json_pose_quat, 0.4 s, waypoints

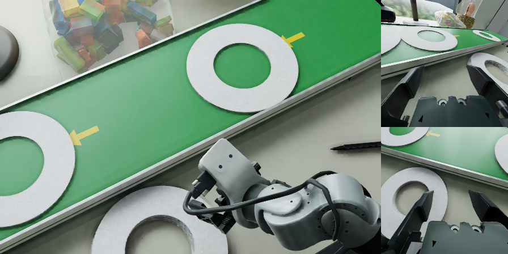R 272 -120 66, 70 23 -67, 32 -95 1, 66. L 305 164 51, 80 -53 -28, -50 -85 19, 83. Camera 64 26 673, 44 -25 -86, -49 -87 0
{"right": {"position": [0.272, -0.120, 0.066], "rotation": [0.059, -0.902, -0.151, -0.400], "gripper": 0.066}, "left": {"position": [0.305, 0.164, 0.051], "rotation": [0.229, 0.785, -0.155, 0.554], "gripper": 0.083}}

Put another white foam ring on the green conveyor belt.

{"right": {"position": [0.266, -0.104, 0.052], "rotation": [0.077, -0.897, -0.170, -0.402], "gripper": 0.067}}
